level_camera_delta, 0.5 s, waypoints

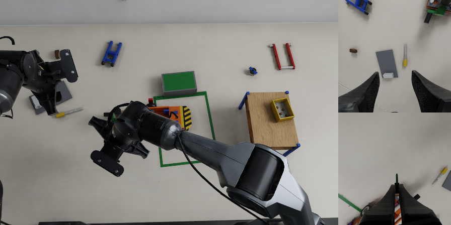R -148 736 232, -35 93 7, -83 -34 45, 7. L -307 671 369, -5 95 30, 33 30 -89, 54. Camera 850, 0 91 41, 100 0 0

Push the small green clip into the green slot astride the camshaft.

R545509566558480464493 L500500500500500500499
